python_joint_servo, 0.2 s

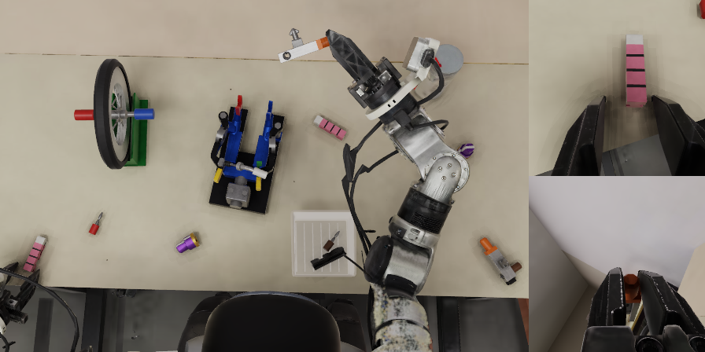R joints -58 -11 -32 21 80 61 7, 415 -59 279, 63 71 31, 49 -5 -87, 12. L joints 33 84 -36 29 -94 -44 -44, 135 385 12, 74 -20 -64, -27 -96 -1, 31. Camera 72 8 938, 25 1 -97, 5 -100 0
right.servo_j([-1.009, -0.200, -0.553, 0.364, 1.391, 1.072, 0.117])
right.gripper.move(0.012)
left.servo_j([0.576, 1.461, -0.628, 0.509, -1.638, -0.770, -0.763])
left.gripper.move(0.031)

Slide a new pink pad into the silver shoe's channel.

right.gripper.move(0.000)
left.servo_j([0.541, 1.435, -0.642, 0.532, -1.611, -0.761, -0.763])
left.gripper.move(0.032)
